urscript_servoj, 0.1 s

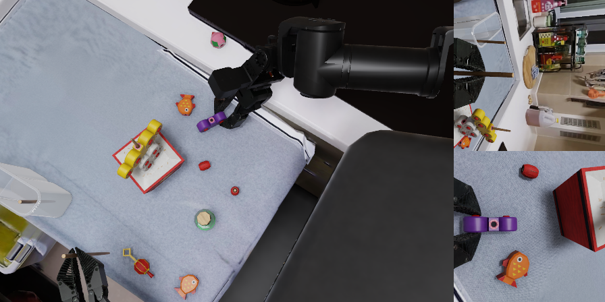R joints 8 -36 19 -106 10 37 46, 348 -208 13, 26 43 -86, 87 -50 1, 22. L joints 41 27 8 -128 20 1 -24, 369 177 259, 81 -56 -18, -57 -82 -1, 5. Camera 176 27 926, 12 -19 -97, -84 -55 0
servoj([0.1363, -0.6218, 0.3244, -1.8483, 0.1740, 0.6497, 0.8017]) # right
rq_move(195) # right
servoj([0.7168, 0.4741, 0.1346, -2.2363, 0.3438, 0.0128, -0.4144]) # left
rq_move(241) # left

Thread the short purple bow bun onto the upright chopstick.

servoj([0.1437, -0.6299, 0.3156, -1.8744, 0.1719, 0.6697, 0.8090]) # right
rq_move(255) # right
rq_move(255) # left
